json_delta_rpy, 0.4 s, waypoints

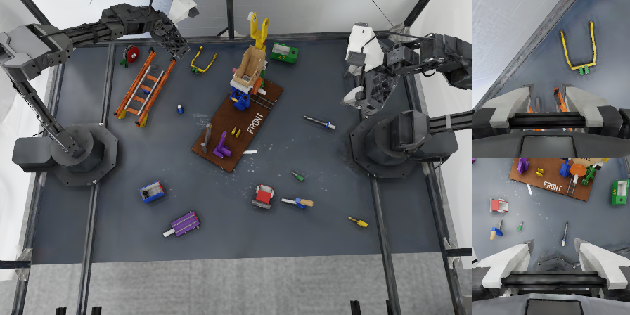R 47 -269 311, 14 46 -88, 96 -26 2, 62. L 339 189 103, 31 -9 -95, -71 -69 -17, 43. Camera -319 -13 968, 30 1 -95, -2 -100 -1

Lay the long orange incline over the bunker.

{"right": {"position": {"x": -7.6, "y": 1.6, "z": -13.3}, "rotation": {"roll": 1.4, "pitch": 0.8, "yaw": 3.9}, "grip": 1.00}, "left": {"position": {"x": -38.6, "y": 23.1, "z": 4.2}, "rotation": {"roll": 5.5, "pitch": 12.2, "yaw": 12.1}, "grip": 0.71}}
